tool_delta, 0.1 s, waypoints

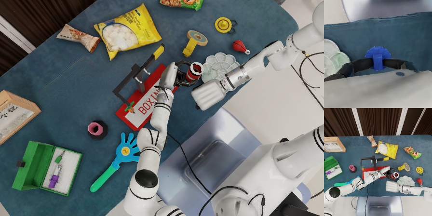R 164 989 218, -2 100 1, -80 -1 -60, 14, tips 2 103 114, -13 118 145, -18 69 92, -34 75 80, -51 77 69. L 127 933 309, 96 20 20, -22 13 97, 50, tips 0 92 125, 16 137 147, 20 69 88, 37 74 78, 53 77 69. Camera 1052, 1 98 19, 100 -1 0

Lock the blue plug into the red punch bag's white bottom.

R497500491500499500486i500500500 L499500500500501500450t500499501i500498500
